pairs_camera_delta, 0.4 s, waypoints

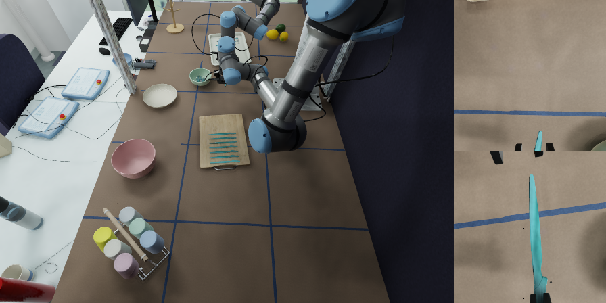R 4 -490 1432, 0 57 82, -99 -14 9, 10. L -2 -393 1323, 0 22 98, -100 -2 1, 27. Camera 994, 0 -57 -82

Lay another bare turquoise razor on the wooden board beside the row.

R: position x=-4 y=+30 z=-20 rotation rx=+0.0 ry=-4.0 rz=-5.8 grip=-10 | L: position x=+0 y=-4 z=+1 rotation rx=-0.1 ry=-0.3 rz=-0.4 grip=-1
